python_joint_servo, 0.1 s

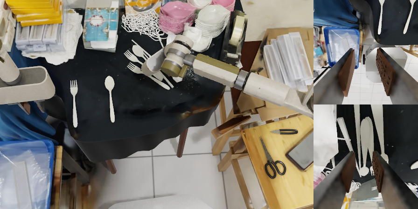R joints -9 85 -61 -108 -64 27, 679 -57 46, 35 21 -91, -53 85 0, 26. L joints -13 53 -83 81 -99 134, 490 290 218, 0 1 -100, 0 -100 -1, 31. Camera 59 17 1119, 40 -5 -91, -13 -99 0
right.servo_j([-0.157, 1.477, -1.063, -1.890, -1.110, 0.474])
right.gripper.move(0.026)
left.servo_j([-0.231, 0.926, -1.444, 1.409, -1.732, 2.330])
left.gripper.move(0.031)

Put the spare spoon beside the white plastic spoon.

right.gripper.move(0.025)
left.gripper.move(0.030)
